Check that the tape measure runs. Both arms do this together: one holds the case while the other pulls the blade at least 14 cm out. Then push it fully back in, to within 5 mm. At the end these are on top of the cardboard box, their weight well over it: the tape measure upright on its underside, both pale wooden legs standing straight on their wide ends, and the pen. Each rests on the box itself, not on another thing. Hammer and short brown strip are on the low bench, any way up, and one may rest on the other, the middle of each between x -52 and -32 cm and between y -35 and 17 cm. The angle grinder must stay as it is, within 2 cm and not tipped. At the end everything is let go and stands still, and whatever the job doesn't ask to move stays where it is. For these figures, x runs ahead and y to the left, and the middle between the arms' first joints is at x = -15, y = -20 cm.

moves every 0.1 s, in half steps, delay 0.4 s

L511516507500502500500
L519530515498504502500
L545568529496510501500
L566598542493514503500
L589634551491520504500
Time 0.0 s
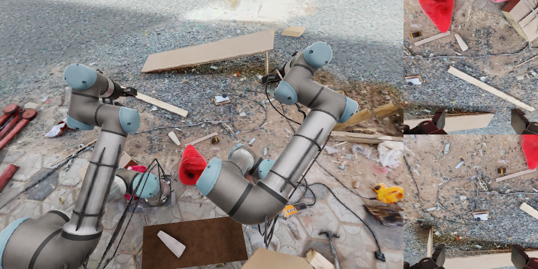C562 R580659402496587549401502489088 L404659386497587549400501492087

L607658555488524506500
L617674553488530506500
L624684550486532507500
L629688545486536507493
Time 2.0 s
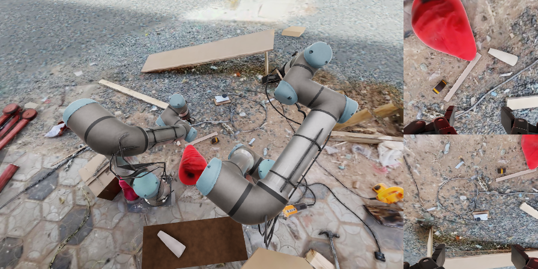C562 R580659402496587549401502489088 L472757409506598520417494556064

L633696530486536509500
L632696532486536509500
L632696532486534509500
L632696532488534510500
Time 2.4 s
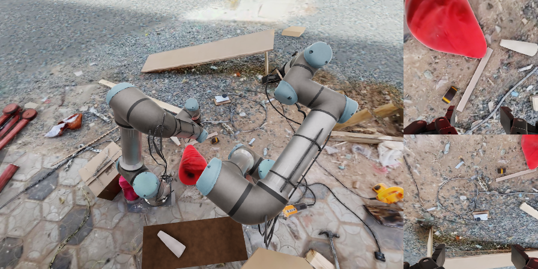C562 R580659402496587549401502489088 L488780413505599513427495568064

L632696532488532508500
L625686528488528508500
L618678524490526506500
L596646520491520504500
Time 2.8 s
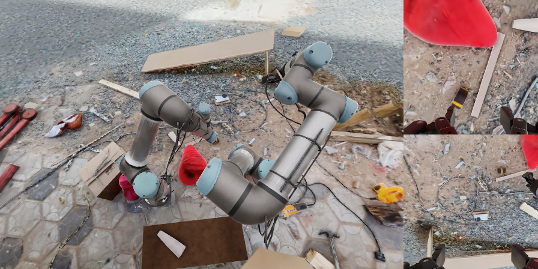C562 R580659402496587549401502489088 L504803417503600506438497578064

L577618515493516505500
L551580509495510503500
L532550505498506502500
L516528502
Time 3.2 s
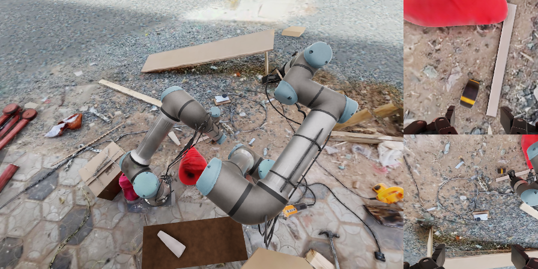C562 R580659402496587549401502489088 L519825421501600502447499585064

L508514500
L502508498
L502504498
hold
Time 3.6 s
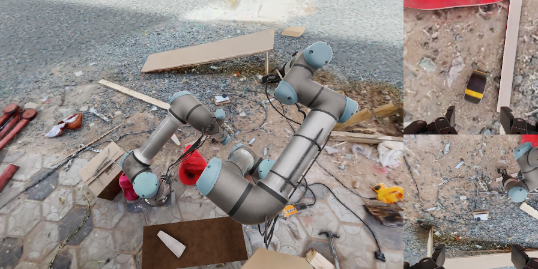C562 R580659402496587549401502489088 L525834422500600500451500587064

hold
hold
hold
hold
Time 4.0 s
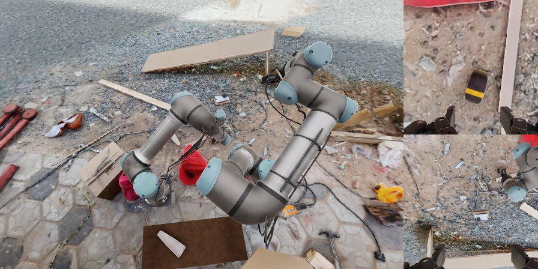C562 R580659402496587549401502489088 L525835422500600500451500587064

L494514499500510502500
L489528495500520502500
L479560491500538502500
L472588490499554504500
L472612490500552502500
L475626492500544502500
L480620496500528502500
L486612497500516502500
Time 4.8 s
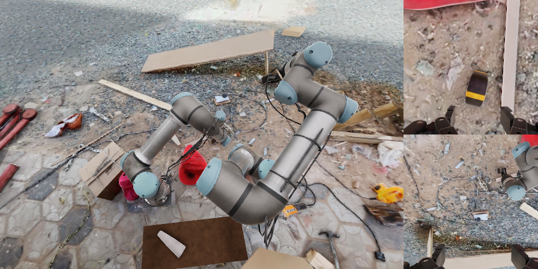C562 R580659402496587549401502489088 L524840421499600500461500592064

L492588500500508500500
L494568501
L496544501
L498526502
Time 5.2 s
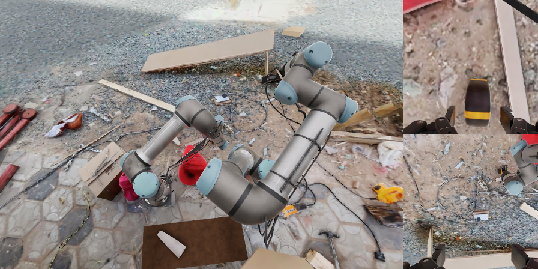C562 R580659402496587549401502489088 L522854420498600500477500597064

L498514502500500500460
L498506502500500500460
L498504502500500500460
hold
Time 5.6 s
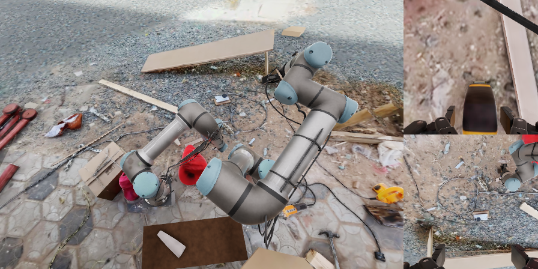C562 R580659402496587549401502489088 L521862420498600500479500598064

L498500502500500500460
L498500500500500500461
L498500500500500502461
L498500500500500502461
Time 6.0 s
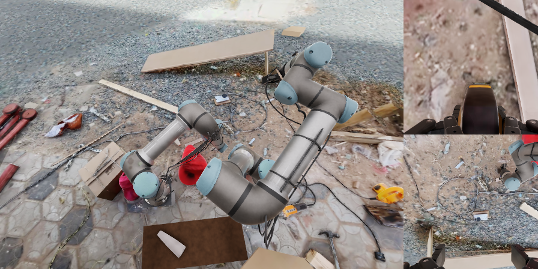C562 R580659402496587549401502489088 L521862420498600500479500598039

hold
hold
hold
hold
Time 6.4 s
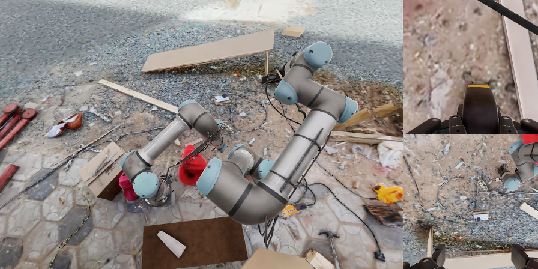C562 R580659402496587549401502489088 L521862420498600500479500598039

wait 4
R490516506500496500500 L502482500
R481530512500492500500 L506462501
R459568526500480502500 L514422503
R440598538500470502500 L525384506
R420632548499454504500 L524356510499482496490
R404656554499442504500 L518340512496466491490
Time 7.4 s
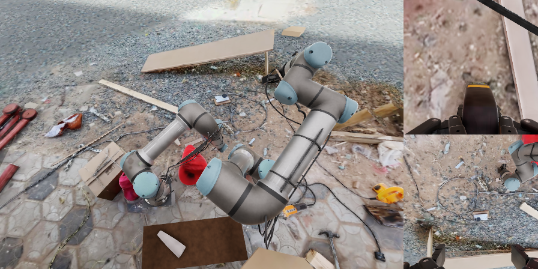C562 R580660403496587549401502488088 L520862420497600499479500598039

R393672556501430504485 L496348518491432484490
R387682557501422506485 L474358523486402478490
R383686556503416507473 L453380526481378473490
R381688555502414509473 L438398529478364472490
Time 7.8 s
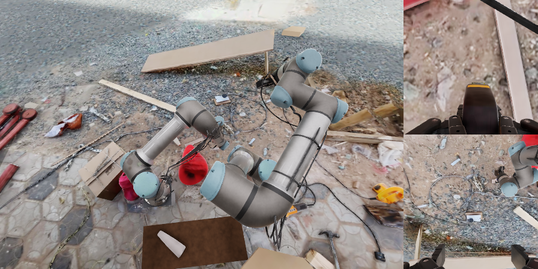C562 R572672407488587548403501474088 L523849420498600499476500597039

R379690555502414509467 L429416531472356471490
R377690554502416509476 L425428532468352470490
R378690552504420511469 L421438533463352471490
R378690552504424511476 L421446533460352470490
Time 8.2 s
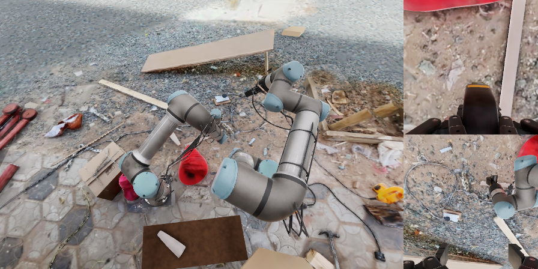C562 R559694415471586541417499444073 L519833423508600494439509579039

R380690551506430512476 L419450533453354471490
R380690551505436513483 L417454533449356470490
R380690551507442514489 L417456533445358469490
R380690551507446514495 L414458534443358469490
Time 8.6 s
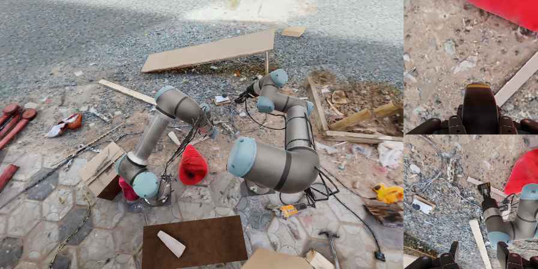C562 R545716422455585529441496419049 L510825427525597491407526527039

R379690553507448516500 L410462535440360468490
R379690553507450516500 L406466534436362467490
R379690553507452516500 L400470535430366464490
R379690553507454516500 L396470536426368463490
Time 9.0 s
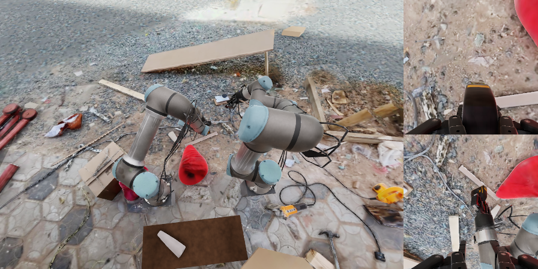C562 R531739428445581518464496407031 L500820431542591492414536464039

R378690550507454514500 L396470536430380464490
R376690548507454514500 L396472534434392465490
R376684540506460512500 L411476529447414470490
R376676532506464512500 L427480525456434476490
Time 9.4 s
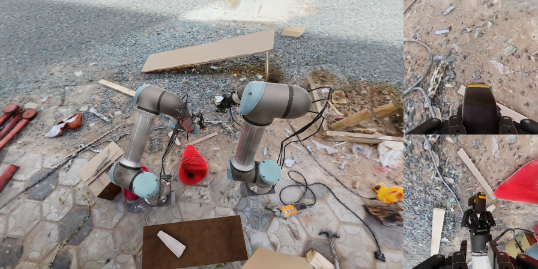C562 R517761435437577507484497401032 L488817435557582498455529415039

R381658518505474507500 L451486516471458483490
R384642507503484505500 L469492509482474490490
R402614500502490502500 L484494507491486494490
R417592496 L493496503497494497490
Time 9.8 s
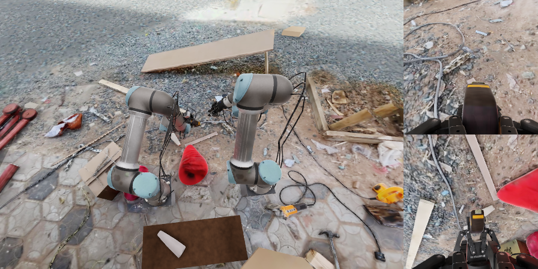C562 R502783441432574498502499400032 L477814439568574505498508400039

R444562496 L498496502
R464538498
R480522500
R490510500
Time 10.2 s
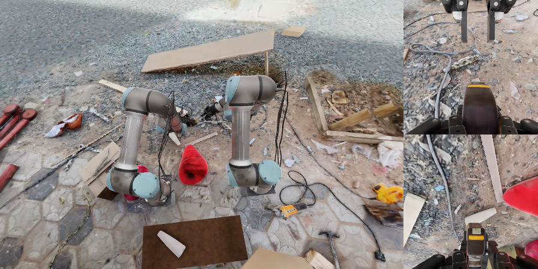C562 R489800442431572494509500400032 L473813440570571507509500400039

R496506501
hold
hold
hold
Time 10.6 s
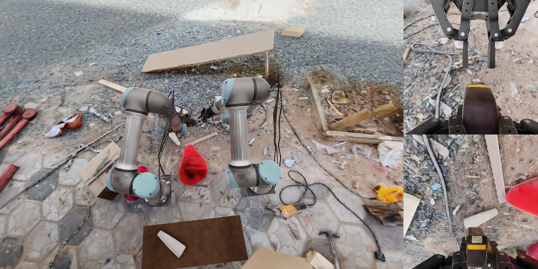C562 R485804441431572493510500400032 L473813440570571507509500400039

hold
hold
hold
hold
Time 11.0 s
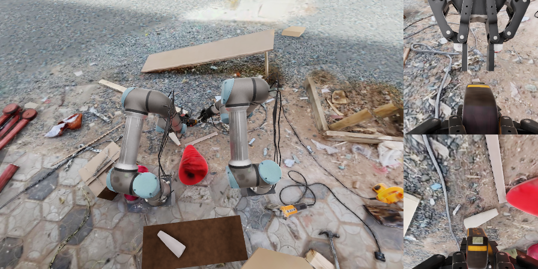C562 R484804441431572493510500400032 L473812440570571507509500400039

hold
R494506499
R488512497
R484516496
R482518498
R482518498
R484516498
R488512499
R492508498
R496504499500500502469
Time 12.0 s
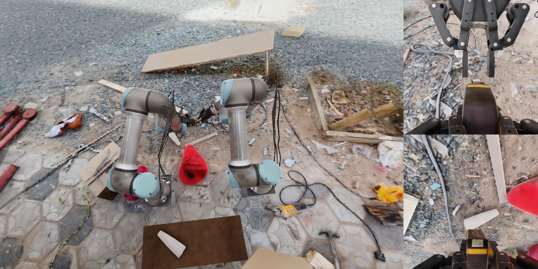C562 R483806441431572493510500400032 L473812440570571507509500400039

R498502500500500502469
R498502500500500502469
hold
R500502500500500500476
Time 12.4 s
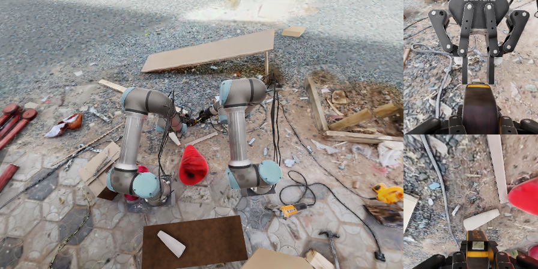C562 R481808441431572493510500400032 L473813440570571507509500400039

R500500500500500500482
R500500500500500500482
R500500500500500500482
hold
